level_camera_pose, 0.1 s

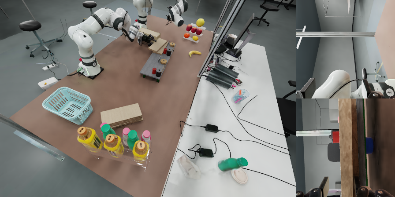R 139 765 1384, 86 7 -50, -6 100 4, 43. L 267 522 1656, -28 5 96, 2 100 -4, 74. Camera 874, 6 81 59, 100 -7 0
R535691596586507450494600504043 L567630664472505596502600496074

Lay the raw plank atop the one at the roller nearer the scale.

R531691598586507450494600504046
